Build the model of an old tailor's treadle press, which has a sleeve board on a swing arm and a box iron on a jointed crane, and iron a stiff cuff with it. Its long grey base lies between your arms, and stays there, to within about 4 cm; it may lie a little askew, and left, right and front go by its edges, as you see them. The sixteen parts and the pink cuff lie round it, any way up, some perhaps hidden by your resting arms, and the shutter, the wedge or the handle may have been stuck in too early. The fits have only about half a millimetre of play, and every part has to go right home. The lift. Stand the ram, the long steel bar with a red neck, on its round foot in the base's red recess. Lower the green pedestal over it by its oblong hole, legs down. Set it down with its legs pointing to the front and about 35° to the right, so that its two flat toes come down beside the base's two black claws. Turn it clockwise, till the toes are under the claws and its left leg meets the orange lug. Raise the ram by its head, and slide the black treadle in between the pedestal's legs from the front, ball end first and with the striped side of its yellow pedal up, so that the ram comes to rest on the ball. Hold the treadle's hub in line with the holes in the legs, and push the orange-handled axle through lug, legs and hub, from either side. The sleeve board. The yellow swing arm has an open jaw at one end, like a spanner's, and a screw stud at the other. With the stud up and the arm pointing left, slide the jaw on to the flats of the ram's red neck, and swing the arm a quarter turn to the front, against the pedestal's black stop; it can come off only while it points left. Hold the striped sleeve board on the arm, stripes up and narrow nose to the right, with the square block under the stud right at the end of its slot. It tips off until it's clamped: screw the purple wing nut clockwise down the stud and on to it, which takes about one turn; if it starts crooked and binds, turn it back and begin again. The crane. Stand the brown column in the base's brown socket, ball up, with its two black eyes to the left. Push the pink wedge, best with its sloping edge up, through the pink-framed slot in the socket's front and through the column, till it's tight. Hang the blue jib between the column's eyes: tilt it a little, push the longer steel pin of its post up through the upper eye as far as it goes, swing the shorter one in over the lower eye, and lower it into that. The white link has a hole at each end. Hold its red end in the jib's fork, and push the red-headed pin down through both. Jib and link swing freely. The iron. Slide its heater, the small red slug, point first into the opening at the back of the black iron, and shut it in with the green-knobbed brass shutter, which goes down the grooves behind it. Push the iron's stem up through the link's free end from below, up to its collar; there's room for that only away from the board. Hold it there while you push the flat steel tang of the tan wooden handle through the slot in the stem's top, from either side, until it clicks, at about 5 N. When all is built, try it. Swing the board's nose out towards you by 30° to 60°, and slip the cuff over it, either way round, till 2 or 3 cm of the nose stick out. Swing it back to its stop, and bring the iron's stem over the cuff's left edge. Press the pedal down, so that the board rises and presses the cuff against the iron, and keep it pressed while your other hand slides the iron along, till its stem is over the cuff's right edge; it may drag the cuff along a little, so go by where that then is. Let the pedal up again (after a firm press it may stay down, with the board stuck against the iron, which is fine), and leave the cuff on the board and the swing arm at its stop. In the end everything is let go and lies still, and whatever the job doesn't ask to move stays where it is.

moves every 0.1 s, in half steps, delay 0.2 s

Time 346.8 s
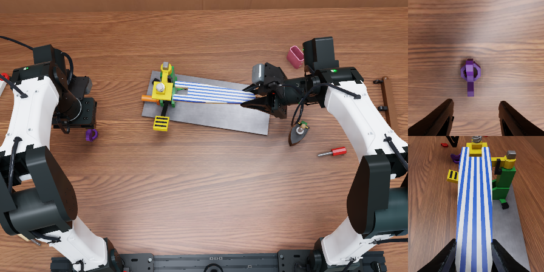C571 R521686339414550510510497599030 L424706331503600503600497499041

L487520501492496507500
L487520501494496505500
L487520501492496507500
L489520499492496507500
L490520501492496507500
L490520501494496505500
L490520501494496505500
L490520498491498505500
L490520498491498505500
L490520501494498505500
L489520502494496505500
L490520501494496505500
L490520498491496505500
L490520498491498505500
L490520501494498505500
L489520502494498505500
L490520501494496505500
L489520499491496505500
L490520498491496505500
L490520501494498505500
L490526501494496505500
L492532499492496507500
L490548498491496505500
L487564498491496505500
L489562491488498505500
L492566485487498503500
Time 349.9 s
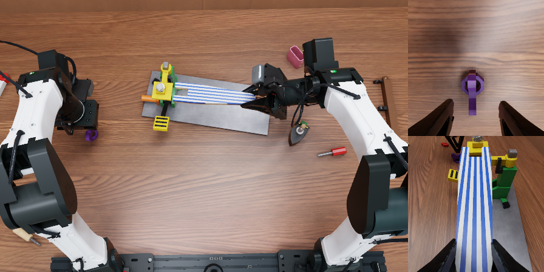C571 R521686339414550510510497599030 L423714333502600505600498500041

L492550485488498505500
L492550485488498505500
L492550485488498505500
L491548484488498505500
L491544484488498505500
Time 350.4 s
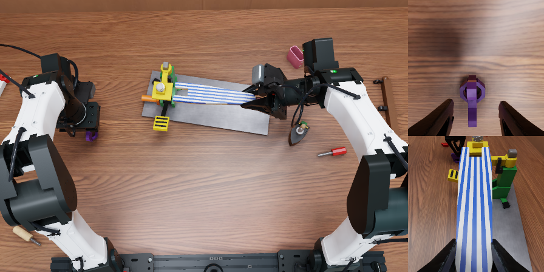C571 R521686339414550510510497599030 L423717333502600505600498500041

L492538485488498505500
L492536485488498505500
L492536485488498505500
L492536485488498505500
L492534485488498505500
L494528487491498505500
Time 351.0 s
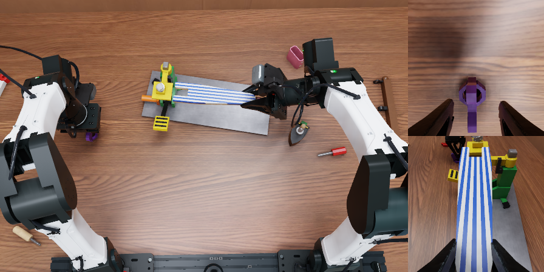C571 R521686339414550510510497599030 L423719333502600503600498500041

L496516493
L496508495
L497508497
L499508496
L497508497
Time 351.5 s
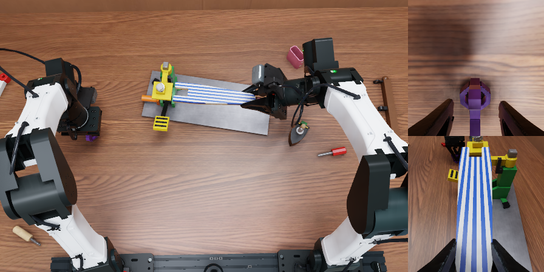C571 R521686339414550510510497599030 L422721332500600500600500500041

L499508496
L500508497
L497508497
L497508497
L499508498
L499508498
L499508498
L499508498
L499508498
L499506496
L499506496
L500504497
hold
L502502499500500500460
L502502499500500500460
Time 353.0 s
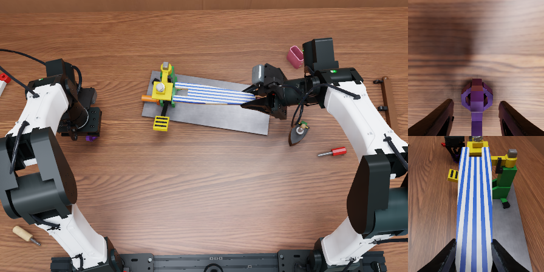C571 R521686339414550510510497599030 L422722331500600500600500501041

L500502497500500500483
L500502497500500500492
L500502497499500498492
L502502499499500498492
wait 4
L502480499
L499460498
L504436505501498502492
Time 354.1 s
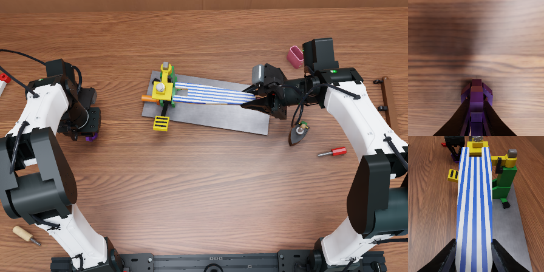C571 R521686339414550510510497599030 L422722331500600500600500501009

L506414522510496502492
L517398528514482501492
L529386530518470500492
L544380536521458500492
L554380535521452497492
